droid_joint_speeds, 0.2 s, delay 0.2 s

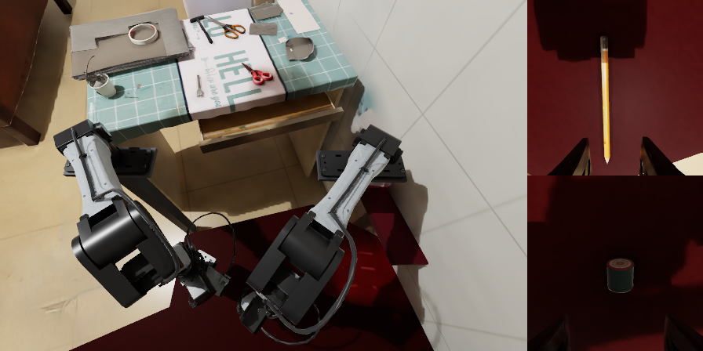R joints 143 173 86 -4 0 17, -284 -99 94, 0 -1 -100, 81 59 0, 59. L joints -141 168 66 18 -2 -24, -238 111 109, -6 -9 -99, -89 45 1, 33. Camera -284 -77 957, 43 1 -90, 2 -100 0

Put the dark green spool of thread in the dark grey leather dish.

[0.00, 0.00, 0.00, 0.00, 0.00, 0.00, 0.42, 0.00, 0.00, -0.01, 0.00, 0.00, 0.00, 0.67]
